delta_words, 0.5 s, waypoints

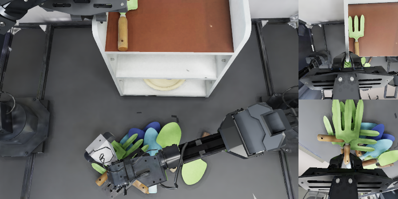R -71 736 -3, 2 100 -1, 68 -1 73, 20. L -120 394 311, -2 94 34, 100 2 -1, 11. Camera 791, -2 95 31, 100 2 0

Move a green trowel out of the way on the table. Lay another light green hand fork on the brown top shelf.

R right 2 up 62 away 2 cw 1 close 20 L right 0 tipaway 0 close 11
